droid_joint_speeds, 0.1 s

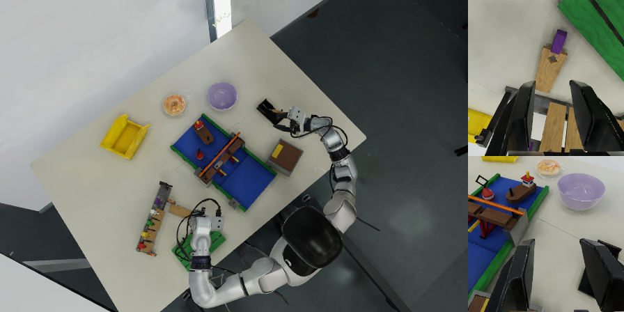R joints -35 -54 -13 2 28 49 49, 384 -236 170, 76 49 -41, 55 -84 2, 41. L joints -48 79 -39 -18 25 -4 -75, 297 219 86, 32 6 -94, -68 71 -19, 30. Camera 117 177 1215, 24 -18 -95, -61 -79 0

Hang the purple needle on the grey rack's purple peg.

[0.00, 0.00, 0.00, 0.00, 0.00, 0.00, 0.00, 0.51, -0.23, -0.47, -0.45, 0.15, 0.44, -0.45, -0.29, 0.64]
